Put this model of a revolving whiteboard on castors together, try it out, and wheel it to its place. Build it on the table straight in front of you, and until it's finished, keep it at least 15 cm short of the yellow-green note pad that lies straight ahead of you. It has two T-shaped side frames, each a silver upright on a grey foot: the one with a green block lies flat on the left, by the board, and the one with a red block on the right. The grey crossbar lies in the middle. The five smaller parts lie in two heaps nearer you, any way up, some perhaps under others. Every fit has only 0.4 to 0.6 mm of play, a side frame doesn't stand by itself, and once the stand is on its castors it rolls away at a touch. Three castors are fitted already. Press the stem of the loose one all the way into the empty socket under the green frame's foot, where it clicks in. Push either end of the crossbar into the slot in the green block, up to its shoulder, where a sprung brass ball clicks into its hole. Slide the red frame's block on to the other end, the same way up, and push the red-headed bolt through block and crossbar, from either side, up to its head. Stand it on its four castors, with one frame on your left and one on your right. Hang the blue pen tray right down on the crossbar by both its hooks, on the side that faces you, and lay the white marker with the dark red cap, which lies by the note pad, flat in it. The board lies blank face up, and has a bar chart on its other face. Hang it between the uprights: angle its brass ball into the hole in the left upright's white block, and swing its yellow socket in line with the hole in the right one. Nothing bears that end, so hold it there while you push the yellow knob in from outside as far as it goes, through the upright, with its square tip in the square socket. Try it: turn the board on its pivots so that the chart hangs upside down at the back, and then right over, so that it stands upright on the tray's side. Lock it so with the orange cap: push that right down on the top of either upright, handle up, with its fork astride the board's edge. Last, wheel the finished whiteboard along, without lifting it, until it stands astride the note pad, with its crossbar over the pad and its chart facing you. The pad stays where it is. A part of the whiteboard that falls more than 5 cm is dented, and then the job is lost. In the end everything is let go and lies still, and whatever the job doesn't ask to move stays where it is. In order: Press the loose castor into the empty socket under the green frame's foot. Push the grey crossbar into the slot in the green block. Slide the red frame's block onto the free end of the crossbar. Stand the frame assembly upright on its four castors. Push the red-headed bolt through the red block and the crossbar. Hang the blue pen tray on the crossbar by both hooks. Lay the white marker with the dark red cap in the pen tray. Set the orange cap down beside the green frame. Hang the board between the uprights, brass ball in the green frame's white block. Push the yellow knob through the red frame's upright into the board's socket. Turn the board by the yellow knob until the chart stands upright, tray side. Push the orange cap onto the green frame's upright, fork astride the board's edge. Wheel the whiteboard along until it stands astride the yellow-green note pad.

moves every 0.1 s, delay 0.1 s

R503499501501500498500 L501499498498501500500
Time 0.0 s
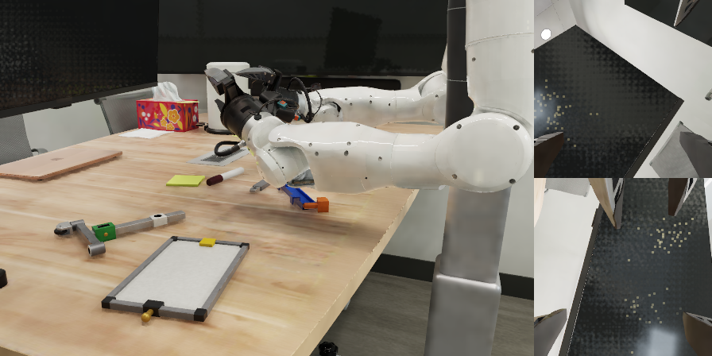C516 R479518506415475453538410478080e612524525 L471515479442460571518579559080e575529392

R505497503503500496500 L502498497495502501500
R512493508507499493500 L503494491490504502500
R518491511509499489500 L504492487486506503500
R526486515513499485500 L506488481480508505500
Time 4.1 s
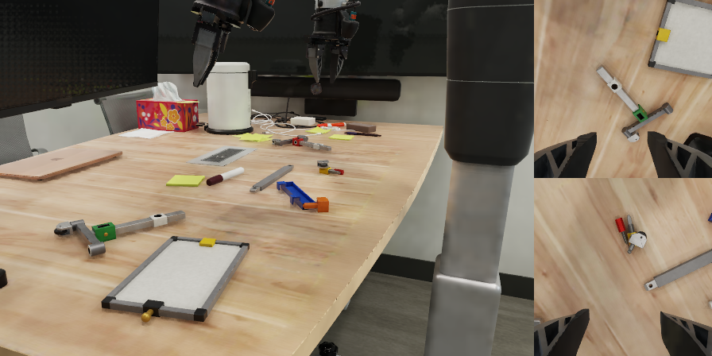C516 R535521528498600499417498444049e604425555 L469515427466594493507495400035e524431364

R501564478496522493500 L473554498498480507500
R502558480496518494500e463531503 L473554498497480508500
R503551483496514494500e470533503 L473554499497481508500
R504537488497509496500 L474554500498481508500e474537537
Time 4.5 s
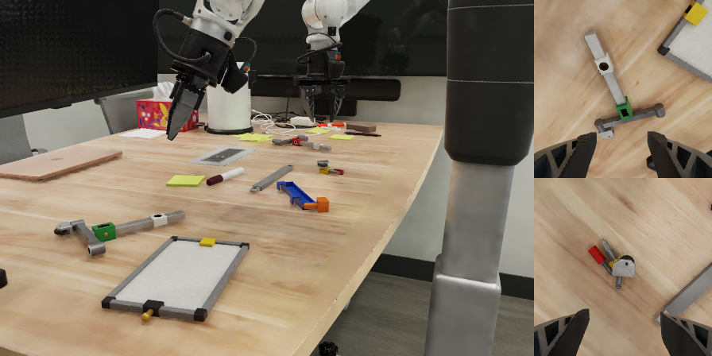C516 R534543521504600494405502470049e590432555 L457536426458588479537496407035e513437379

R504525493499503498500 L474554499499480509500e478544536
R501513496 L479548498499484506500
R501508499 L482540498499489504500
R500504500 L487526497500494503500
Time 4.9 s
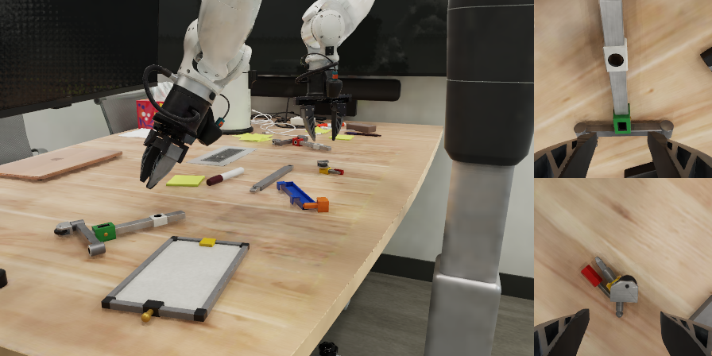C516 R535550519505600493404503472049e585437555 L446554425455583468558500419035e506450391

L494517497
L496508498
L498505500
L499503501
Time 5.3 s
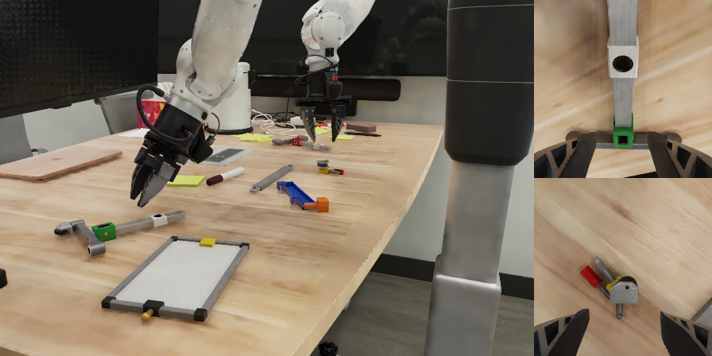C516 R536551519505600493404503472049e585437555 L444558424455583467560500420035e505454394

hold
hold
hold
hold
hold
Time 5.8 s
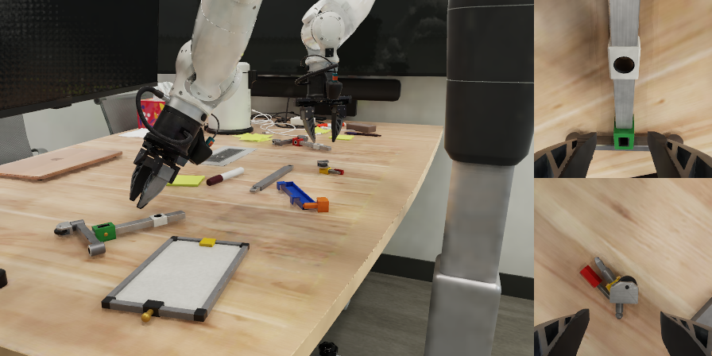C516 R536551519505600493404503472049e585438555 L444559424455583467560500420035e505455394

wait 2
R500506499502501501500 L498504498
R501512499504501503500 L495509496
R504521496505501503500 L492517492
R505528496506502504500 L490522491
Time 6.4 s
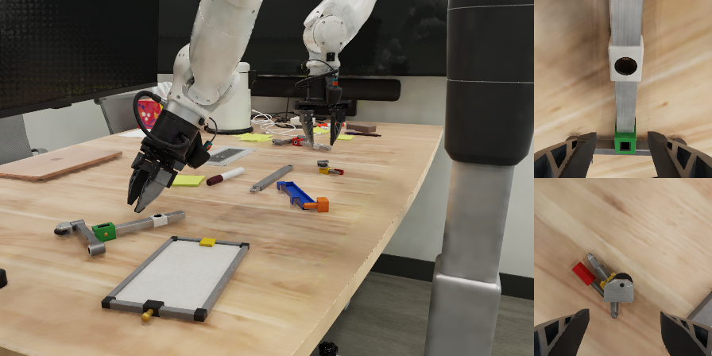C516 R534555519500600498403500475049e583439554 L442562423455583468559501419035e505457394

R506527496504501501500 L491521491
R507522496 L493516493
R503516499 L495512495
R503513500 L496509496
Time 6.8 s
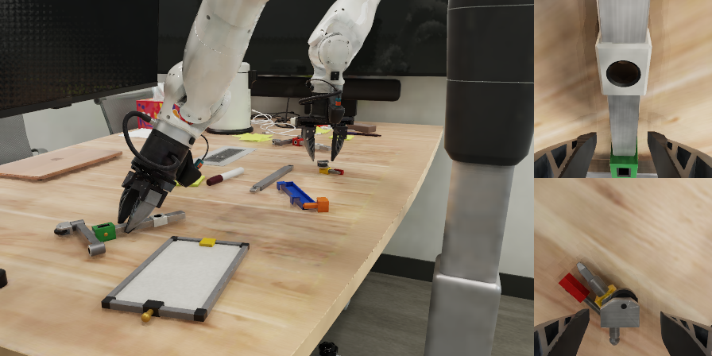C516 R535564518499600502403499476049e579444553 L439569420455583467560501420035e505462396

R502508500 L497506497
R501505500 L498504498
R500503500 L499502499
Re502504502
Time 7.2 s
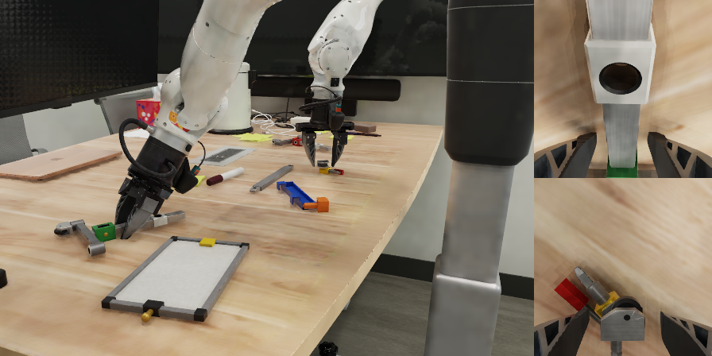C516 R536566518499600502403500476049e578446553 L438571419455583467560500420035e505464396

Re503503503
hold
hold
hold
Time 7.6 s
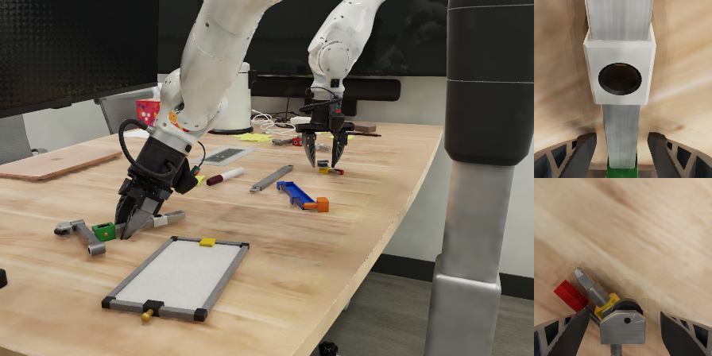C516 R536567518499600502403500476049e578447554 L438571419455583467560500420035e505464396

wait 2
R500499500500500501460 L500500500499500500465
R500499500500500501460 L500500500499500500465
R501500500500500500467 L501500500500500499480
R500500500500500500474 L500500499500500499485
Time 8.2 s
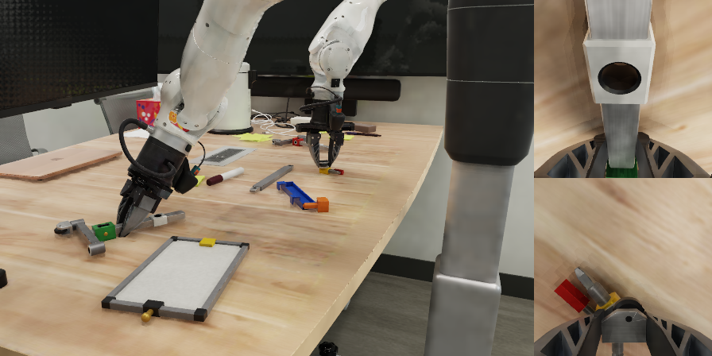C516 R536566518499600502403499476027e578447554 L438571419455583467559500420016e505464397

R500500500500500500474 L500500499500500500485
R500500500500500500474 L500500499500500500485
hold
hold
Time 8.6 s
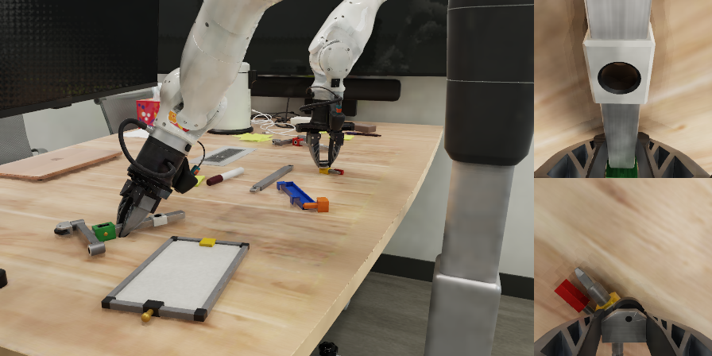C516 R536566518499600502403499476027e578446554 L438571419455583467559500420016e505464396

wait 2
L500497500
L500494500
R500495500 L500487501
R500491500 L499482501
R500482500 L499479502500501501490
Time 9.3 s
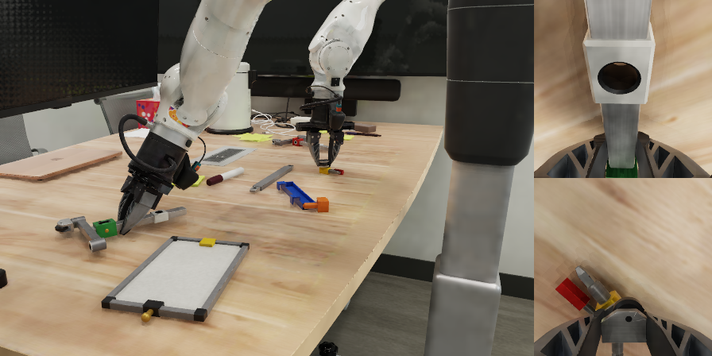C516 R536565518499600502403499476027e579445554 L439568419456583467559499420016e505461395

R499474499 L501479503500503501490
R492476495499507501490 L508485507500509501490
R486482491499514502490 L515491509500515500490
R481494485499522502490 L523496511500520500490
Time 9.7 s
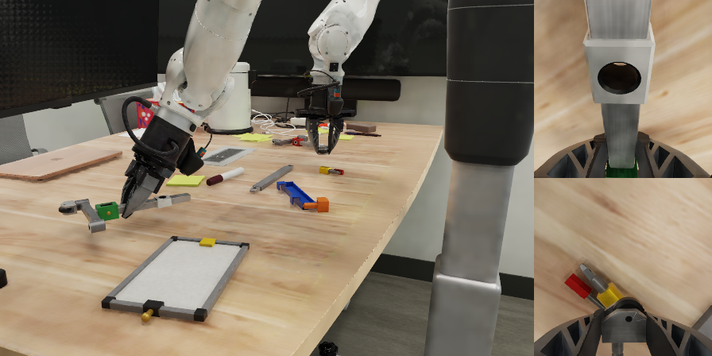C516 R534556517498600502401499486027e580443554 L442562421452583472549499413016e506455390

R477502479498528502490 L526497512500522500490
R478507476497530501490 L528499513500523500490
R479509476497530500490 L527499513501523500490e507493478
R479510475497530500490 L528499513501523500490e508494478
